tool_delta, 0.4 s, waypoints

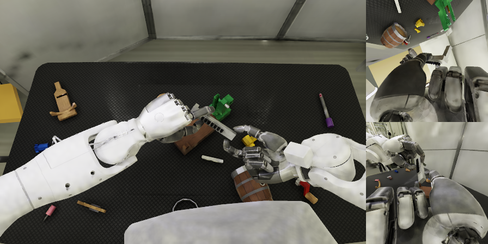R 122 583 234, -83 -19 52, 47 -75 47, 34, tips -42 -76 199, -38 -116 199, -18 -77 99, 1 -78 93, 19 -85 82. L 53 569 278, 71 60 38, 41 -78 48, 18, tips -43 85 194, -44 111 196, -21 74 101, -1 77 95, 18 83 84. Camera 786, 0 91 42, 100 0 0

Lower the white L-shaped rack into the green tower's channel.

R498500503500500500489t502495498i502506498 L500500500500500500482l500500500
